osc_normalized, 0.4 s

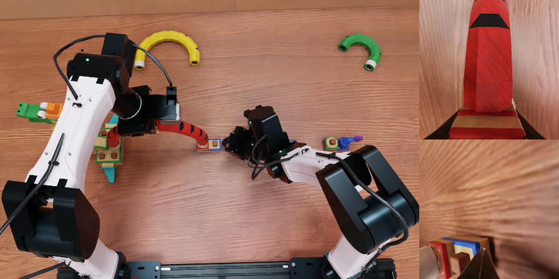R 328 -14 28, 38 61 -70, -18 -69 -70, 0. L 324 158 172, 1 -26 -96, -100 -1 0, 31. Camera 19 24 908, 34 1 -94, -2 -100 -1

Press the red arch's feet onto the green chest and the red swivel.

[-0.003, 0.004, -0.001, 0.001, -0.008, -0.003, 1.00, 0.000, 0.000, 0.000, 0.000, 0.000, 0.000, 1.00]
